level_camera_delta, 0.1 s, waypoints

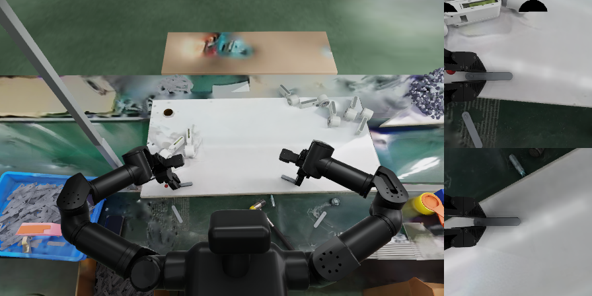R 357 1199 536, 0 100 0, 43 0 90, 15. L -221 1196 521, 26 96 5, 17 0 -99, 15. Camera 1222, -1 86 52, 100 1 0

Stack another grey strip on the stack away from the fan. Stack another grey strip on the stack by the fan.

R500502499500501500513 L500501500500499500513
